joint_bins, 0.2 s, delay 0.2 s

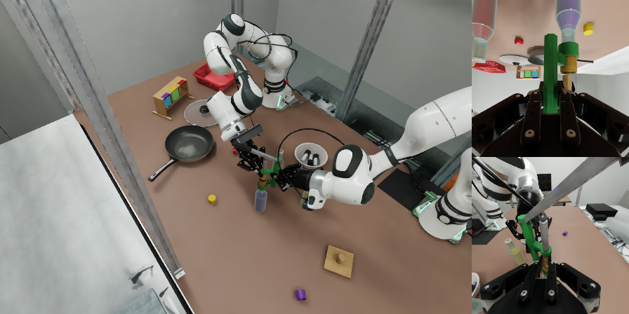R joints -28 60 74 -108 -10 158 -64, 549 -9 249, -4 83 -56, 100 4 -1, 16. L joints -43 15 5 -118 -101 144 -57, 512 25 253, 19 -86 -48, 97 23 -2, 21. Camera 1019 443 1100, -39 -52 -76, -80 61 0

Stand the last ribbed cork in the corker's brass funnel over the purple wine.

129 129 127 128 128 129 127 1 128 128 128 128 128 128 128 0
